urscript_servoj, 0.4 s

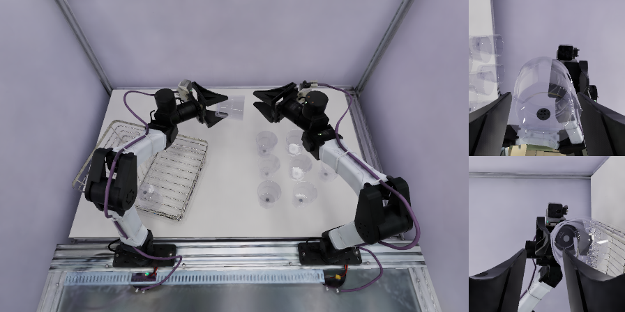R joints 17 84 60 20 -24 87, 401 -70 330, 75 66 -6, -3 -6 -100, 44. L joints -15 101 66 31 46 -89, 417 40 277, 48 -87 -5, 6 -3 100, 73. Camera -177 5 960, 51 0 -86, -1 -100 -1
servoj([0.3016, 1.4581, 1.0436, 0.3408, -0.4162, 1.5138]) # right
rq_move(131) # right
servoj([-0.2627, 1.7698, 1.1432, 0.5472, 0.8060, -1.5465]) # left
rq_move(48) # left

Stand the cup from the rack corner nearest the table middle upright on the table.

servoj([0.3029, 1.4646, 1.0436, 0.3382, -0.4100, 1.5124]) # right
rq_move(129) # right
servoj([-0.2663, 1.7609, 1.1502, 0.5682, 0.7948, -1.5472]) # left
rq_move(165) # left
